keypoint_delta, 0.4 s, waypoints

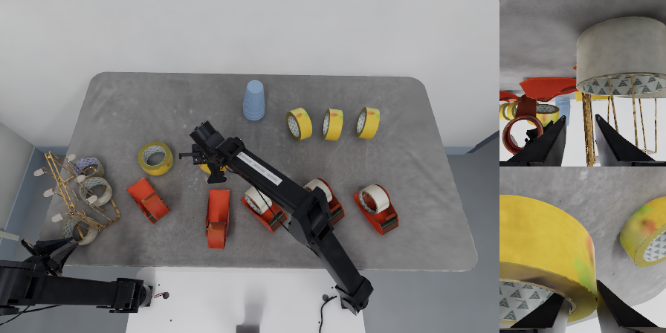R -144 799 416, -42 82 39, -91 -35 -24, 19. L -499 824 139, 51 50 70, -79 -6 62, 22. Camera 907, 1 91 42, 100 -1 0

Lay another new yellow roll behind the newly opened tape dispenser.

R471521463533498514567523519 L533466508499498503492522489
